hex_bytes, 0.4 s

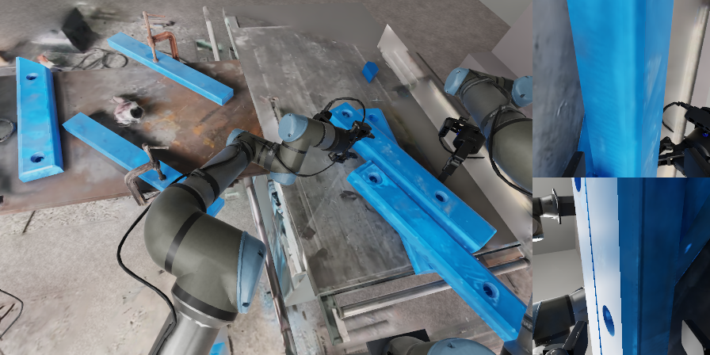R 617 699 489, -56 44 -70, 37 89 27, 79. L 380 697 592, 86 45 24, 38 -88 28, 81. Camera 799, 8 84 54, 100 -9 0

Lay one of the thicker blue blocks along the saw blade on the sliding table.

7F681380980080080018D7F68027FC800800800145
